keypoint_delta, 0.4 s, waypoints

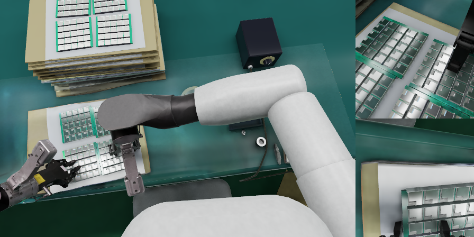R -160 790 158, -16 99 -5, -95 -17 -27, 47. L -310 790 110, 44 78 45, 71 0 -70, 17. Camera 815, 0 95 31, 100 0 0

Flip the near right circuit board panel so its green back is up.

R492499497495498498504499500 L499502498502502497495502503
